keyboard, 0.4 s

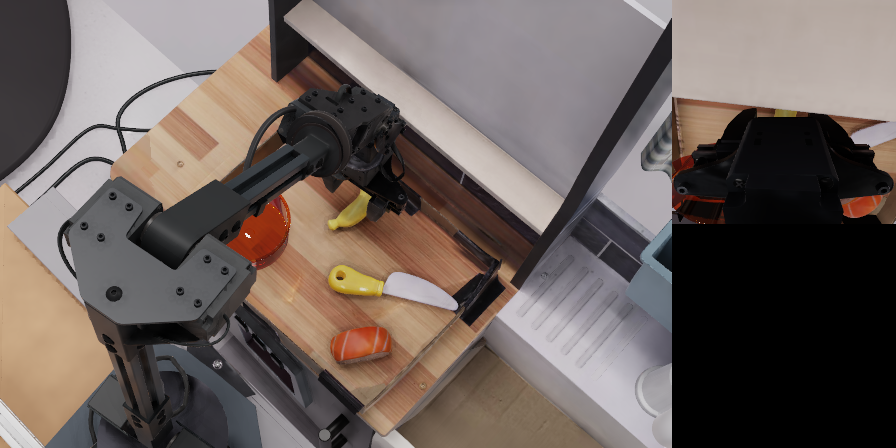R 21 818 337, -1 100 0, 80 1 -60, 41. Camera 869, 0 94 35, 100 0 0

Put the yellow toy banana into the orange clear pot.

> d1 f4 k1 e1 j1
